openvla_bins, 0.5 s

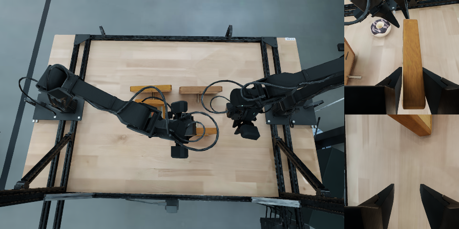R 250 57 811, -26 66 70, 1 -73 69, 31. L 75 58 739, 74 11 67, 0 99 -16, 21. Camera 884, -1 -30 -95

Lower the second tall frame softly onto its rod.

141 112 138 149 133 125 115 127 106 134 91 128 128 0
